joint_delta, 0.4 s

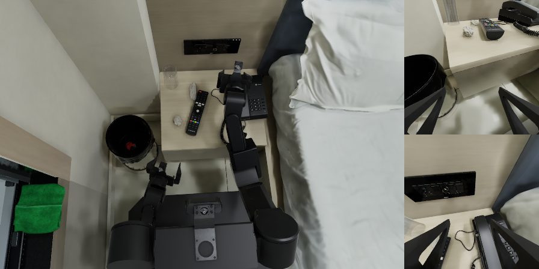R joints -42 -2 13 -94 10 -19 76, 602 -159 582, 87 -14 -46, -16 -99 -1, 76. L joints -22 -7 -10 120 3 -7 -32, 319 118 344, 86 -30 -41, -33 -94 -2, 99. Camera 50 38 1548, 31 -6 -95, -6 -100 4

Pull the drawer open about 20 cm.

R500500500500500500500501 L502497496488511501499501
